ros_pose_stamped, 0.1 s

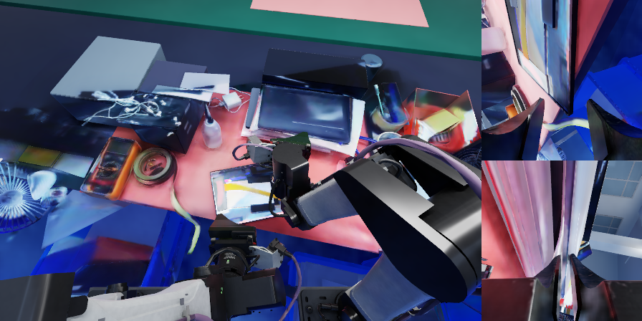R 396 -168 70, 95 -18 -25, 25 -4 97, 10. L 171 42 8, 81 -10 -57, -58 -11 -81, 49. Camera 61 -2 558, 47 0 -88, 0 -100 0
right_pose: {position: {x: 0.3956, y: -0.1678, z: 0.0699}, orientation: {x: 0.605, y: 0.507, z: 0.391, w: 0.472}}
right_gripper: {position: 0.0100}
left_pose: {position: {x: 0.1713, y: 0.0424, z: 0.0083}, orientation: {x: -0.645, y: 0.610, z: -0.370, w: 0.275}}
left_gripper: {position: 0.0490}

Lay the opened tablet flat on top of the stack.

right_gripper: {position: 0.0000}
left_pose: {position: {x: 0.1715, y: 0.0426, z: 0.0081}, orientation: {x: -0.645, y: 0.610, z: -0.370, w: 0.276}}
left_gripper: {position: 0.0070}
